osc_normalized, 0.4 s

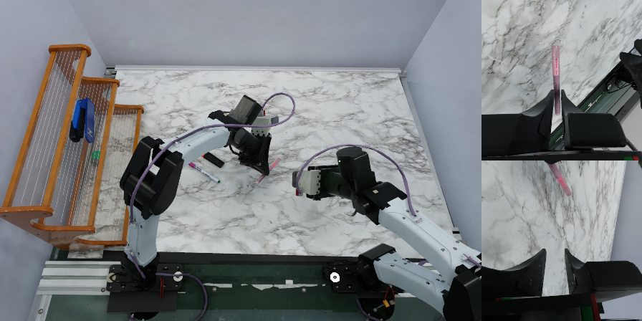R 259 -176 106, 53 51 -68, 79 -2 61, 33. L 294 -29 75, 0 -60 -80, -45 -71 54, 11. Camera -165 39 951, 49 0 -87, 0 -100 0

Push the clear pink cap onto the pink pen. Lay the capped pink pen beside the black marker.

[0.028, -0.114, 0.040, 0.157, 0.089, -0.320, 0.20, 0.128, 0.132, 0.004, 0.178, -0.041, 0.401, 1.00]
